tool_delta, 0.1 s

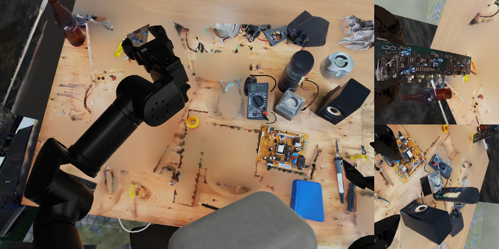R 474 1040 198, -41 59 70, 86 0 51, 92. L -132 923 497, -40 59 70, -87 0 -49, 60. Camera 1220, 0 97 25, 100 0 0

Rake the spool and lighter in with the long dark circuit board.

L478517540495495496459
